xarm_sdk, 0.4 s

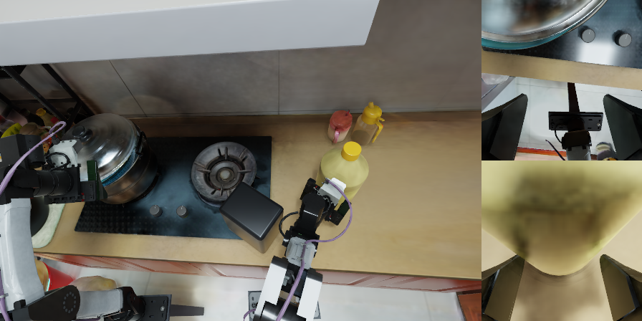R 304 -412 92, 71 -62 -33, -66 -75 -1, 87. L 271 277 314, 45 2 -89, 1 -100 -1, 87. Camera -22 -211 915, 51 9 -85, -3 -99 -12
right.set_servo_cartesian([304.1, -412.2, 91.7, -177.9, -70.8, -43.4])
right.set_gripper_position(850)
left.set_servo_cartesian([271.3, 277.2, 313.9, -179.1, -27.0, 0.1])
left.set_gripper_position(850)

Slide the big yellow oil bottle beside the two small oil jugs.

right.set_servo_cartesian([332.6, -466.2, 103.4, -177.7, -76.2, -49.9])
